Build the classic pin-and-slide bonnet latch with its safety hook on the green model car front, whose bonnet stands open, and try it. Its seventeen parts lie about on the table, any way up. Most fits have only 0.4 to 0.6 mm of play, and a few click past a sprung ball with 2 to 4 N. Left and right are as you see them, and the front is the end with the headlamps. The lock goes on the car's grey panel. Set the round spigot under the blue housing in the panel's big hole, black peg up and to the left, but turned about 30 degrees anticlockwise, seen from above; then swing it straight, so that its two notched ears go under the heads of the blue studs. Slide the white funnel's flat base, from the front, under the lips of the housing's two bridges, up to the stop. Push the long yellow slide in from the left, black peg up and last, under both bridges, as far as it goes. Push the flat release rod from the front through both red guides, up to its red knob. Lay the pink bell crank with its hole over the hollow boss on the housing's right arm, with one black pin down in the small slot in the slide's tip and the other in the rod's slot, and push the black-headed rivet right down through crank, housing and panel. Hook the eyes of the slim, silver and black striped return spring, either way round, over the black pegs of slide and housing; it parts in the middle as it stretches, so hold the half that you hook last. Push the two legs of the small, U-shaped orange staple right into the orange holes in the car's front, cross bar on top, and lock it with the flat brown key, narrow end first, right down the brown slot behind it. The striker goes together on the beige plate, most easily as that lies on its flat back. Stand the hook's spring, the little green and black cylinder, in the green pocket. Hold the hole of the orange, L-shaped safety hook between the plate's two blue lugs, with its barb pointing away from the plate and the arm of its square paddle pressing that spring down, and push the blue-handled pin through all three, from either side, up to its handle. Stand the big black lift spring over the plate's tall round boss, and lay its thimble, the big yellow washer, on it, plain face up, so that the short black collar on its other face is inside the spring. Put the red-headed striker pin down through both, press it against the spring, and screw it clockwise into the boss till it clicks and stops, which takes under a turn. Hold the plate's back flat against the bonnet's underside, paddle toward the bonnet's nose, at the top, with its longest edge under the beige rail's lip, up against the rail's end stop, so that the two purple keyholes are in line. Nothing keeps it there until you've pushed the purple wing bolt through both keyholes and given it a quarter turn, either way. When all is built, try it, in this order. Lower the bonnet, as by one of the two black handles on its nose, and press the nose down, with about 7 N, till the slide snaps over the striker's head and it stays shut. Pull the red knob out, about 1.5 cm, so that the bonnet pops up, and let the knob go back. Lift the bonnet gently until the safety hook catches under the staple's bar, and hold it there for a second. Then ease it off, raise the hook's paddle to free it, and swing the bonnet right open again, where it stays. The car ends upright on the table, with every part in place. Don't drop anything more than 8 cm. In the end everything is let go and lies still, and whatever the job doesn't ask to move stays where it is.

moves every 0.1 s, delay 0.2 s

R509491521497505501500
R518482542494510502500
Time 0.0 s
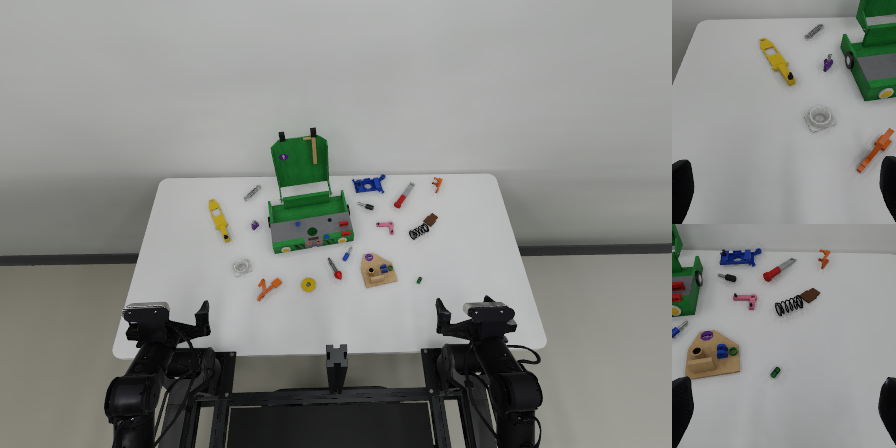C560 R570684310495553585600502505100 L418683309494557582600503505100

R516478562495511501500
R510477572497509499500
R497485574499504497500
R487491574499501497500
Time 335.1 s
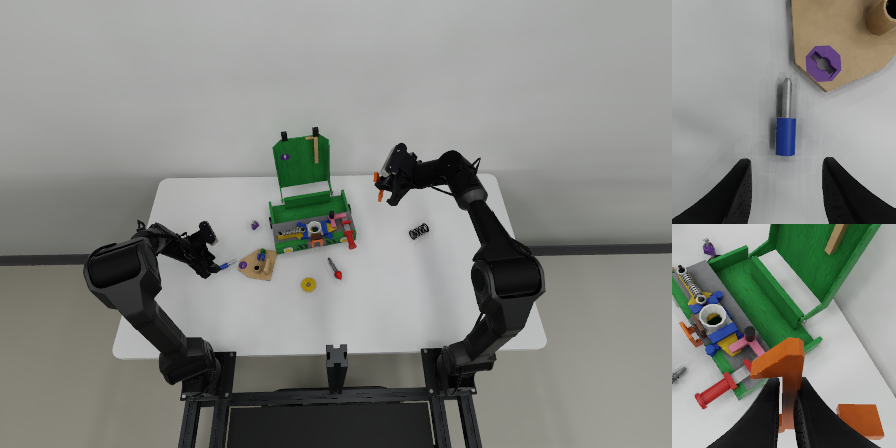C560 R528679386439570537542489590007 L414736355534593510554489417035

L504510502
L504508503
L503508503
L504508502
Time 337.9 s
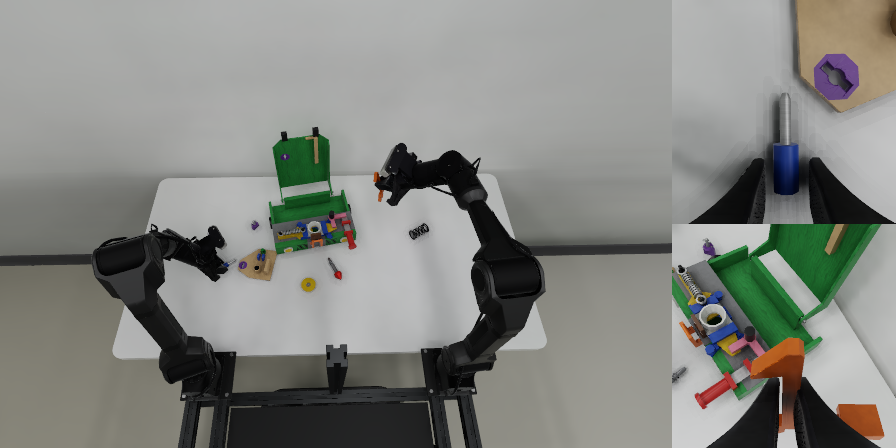C560 R528679386439570537542489590007 L417743356533594512555491417021

L493478498
L497472498500497500500
L502467498500493501500
L518472499498485502500
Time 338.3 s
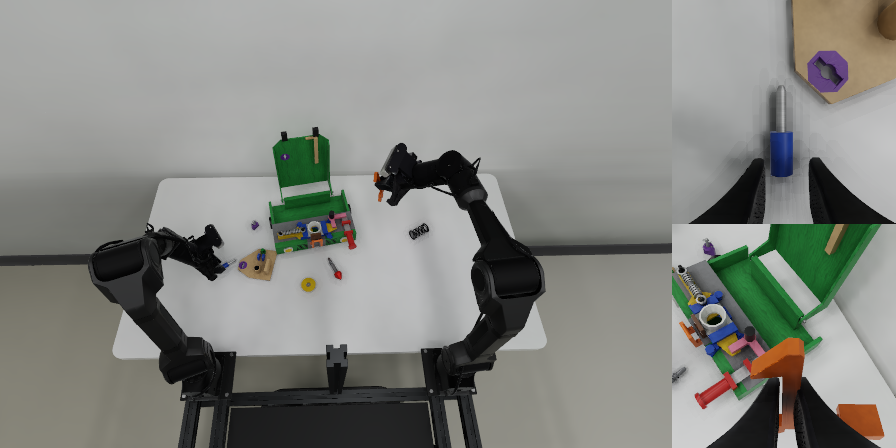C560 R528679386439570537542489590007 L416739355533594511556490418021

L533481498497478503500
L545489497496473504500
L547491498497469506500
L547491501498467507500
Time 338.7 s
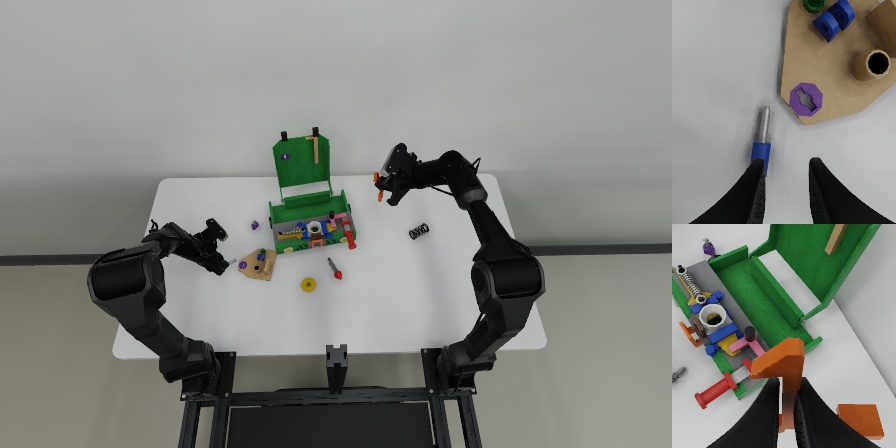C560 R528679386439570537542489590007 L423731354529595514570489429021

L547491501498467507500
L545491502498468506500
L542490504499470505500
L533498507500476504500
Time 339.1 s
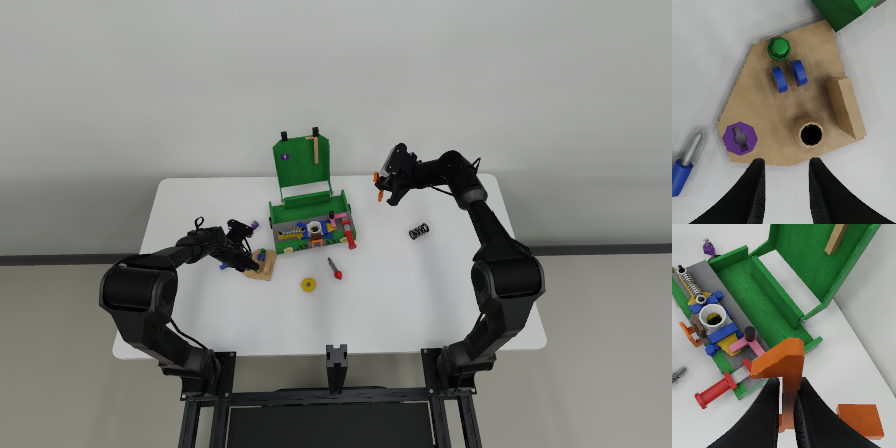C560 R528679386439570537542489590007 L440730352514598515590493457021

L525508506500481503500
L513509504500490502500
L506503505501495501500
L503498507
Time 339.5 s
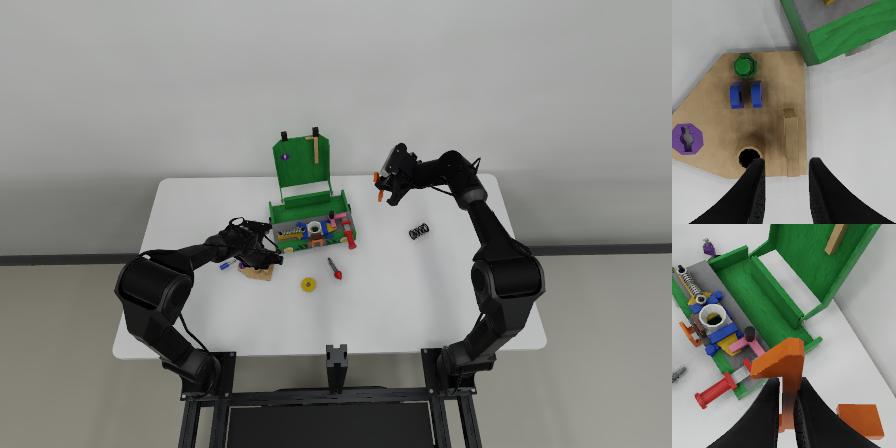C560 R528679386439570537542489590007 L450730353504599516598498482021

L503497507
L503497507
L503497506
L502498505
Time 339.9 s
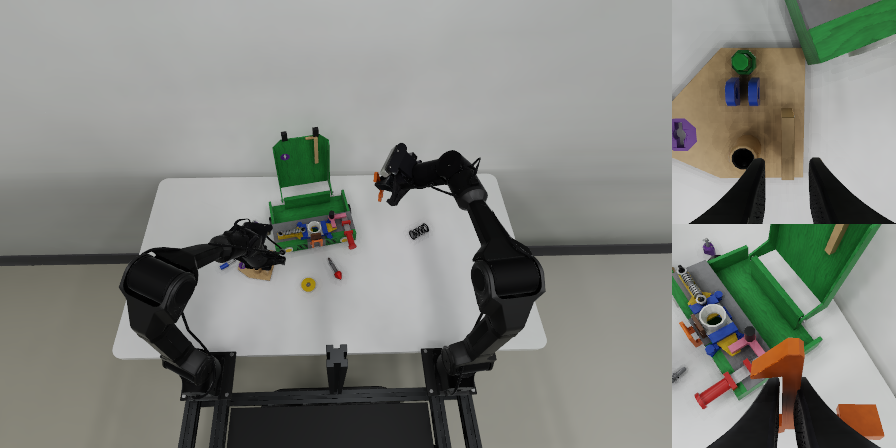C560 R528679386439570537542489590007 L451731353503599516599499485021

L501499503
L501499502
hold
hold
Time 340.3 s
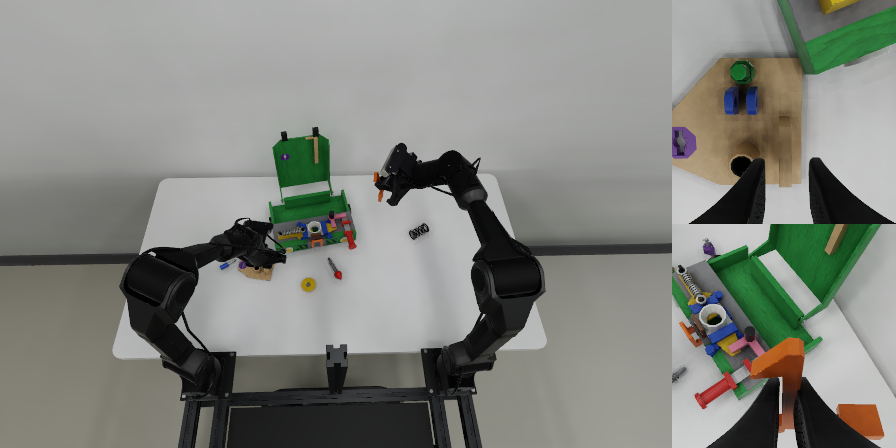C560 R528679386439570537542489590007 L451731354503598517599499485021

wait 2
L499506501
L500511502
L500514502
L499514502
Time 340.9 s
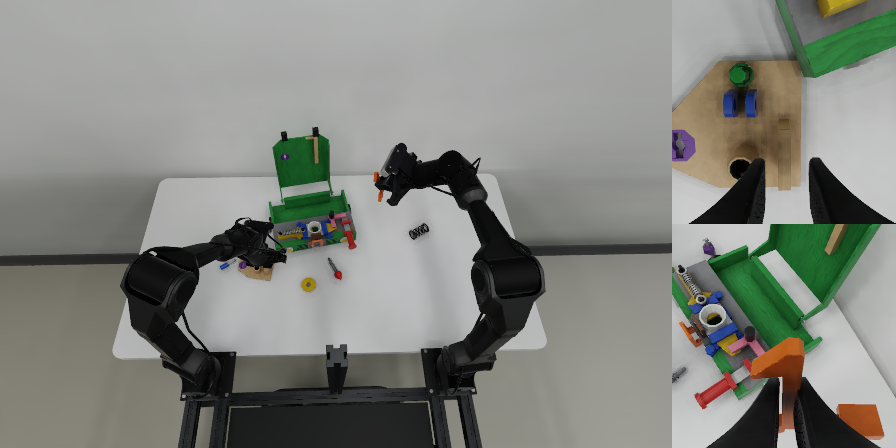C560 R528679386439570537542489590007 L452732355504598518599499485021

L498512501499500500500
L497508499
L497508498
L497508499
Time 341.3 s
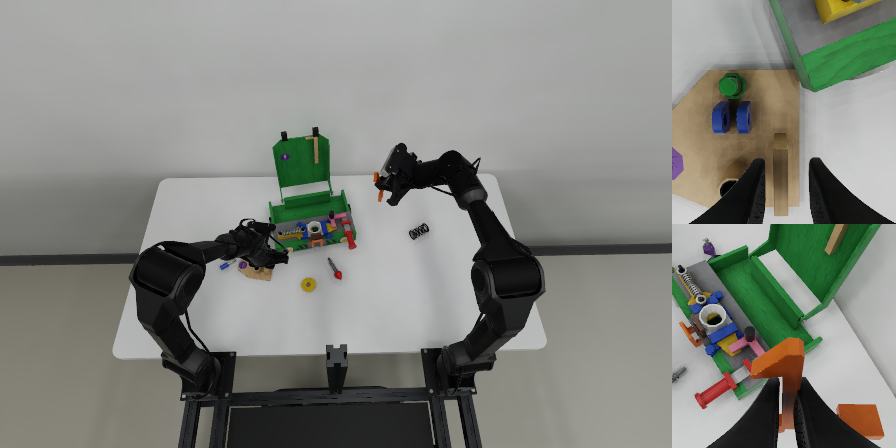C560 R528679386439570537542489590007 L452735356504598518599499484021

L497510499
L497510499
L497507498
L496504497
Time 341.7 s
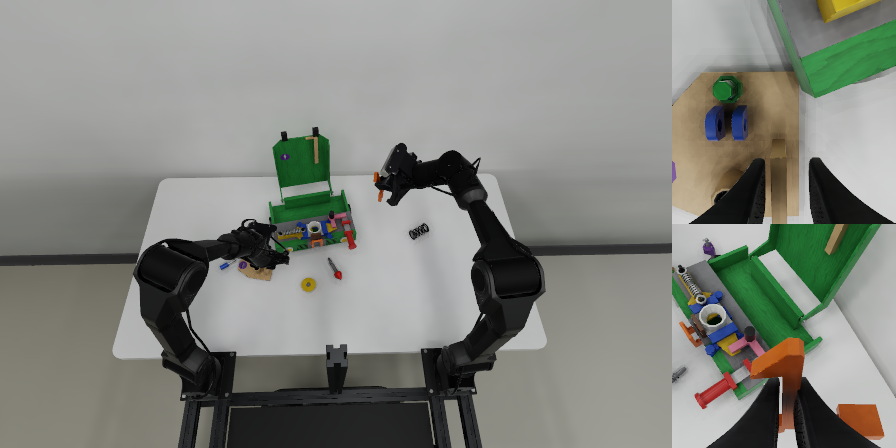C560 R528679386439570537542489590007 L453738356504598518599499484021

L496503497499500501479
L496503497499500501479
L497502497499500501493
L496502497499500501493
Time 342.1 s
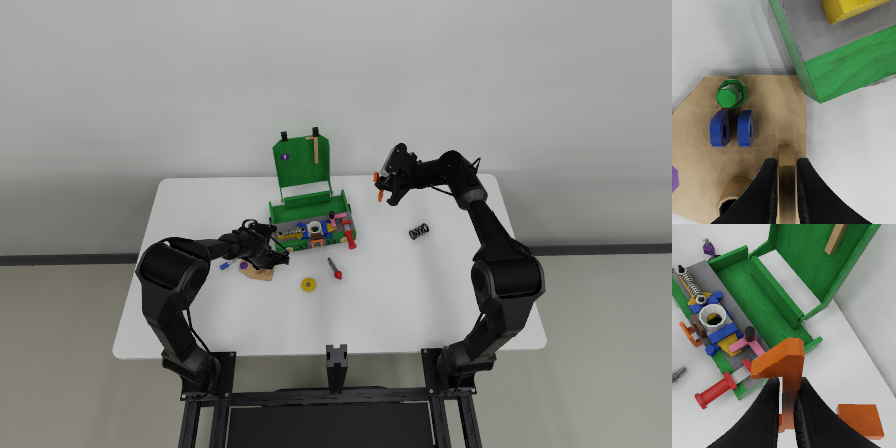C560 R528679386439570537542489590007 L452738357504598518599499484008

L497502497499500501493
L497502497
L498502497
L498502497
L498502497
L498502497
L498502497
L499501497
L499501497
L498502497
L499501498
L499501498
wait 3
L500498500496500504493
L501496501493500507493
L501494501490500510493
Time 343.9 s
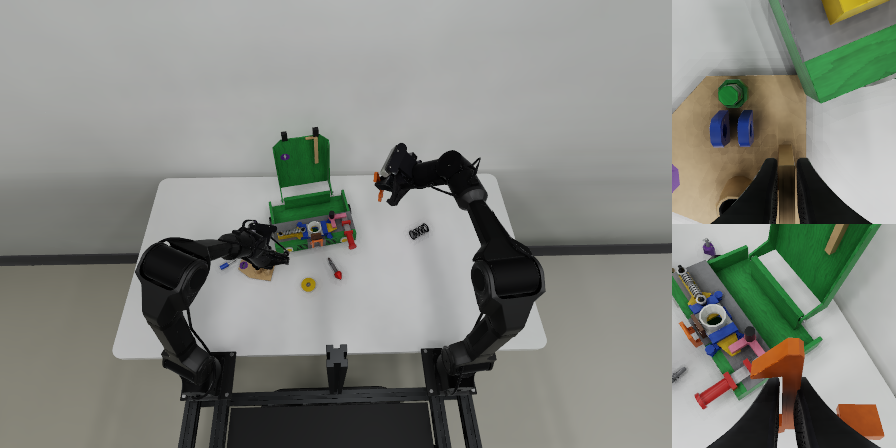C560 R528679386439570537542489590007 L452738357504598518599499484008

L501494501488498511493
L502493501488498511493
L502493502488498512493
L499496499491498508493
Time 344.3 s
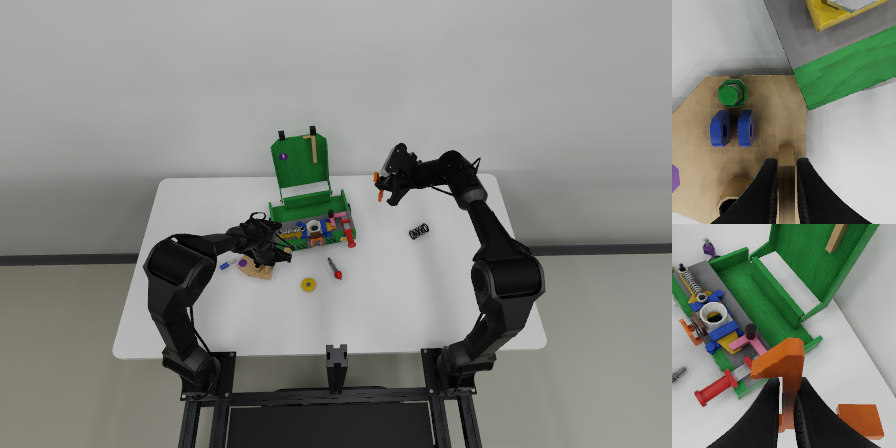C560 R528679386439570537542489590007 L453737357494599509598507482008

L496498495495498505493
L494499493497498502493
L492499491498498502493
L493500491498498502493
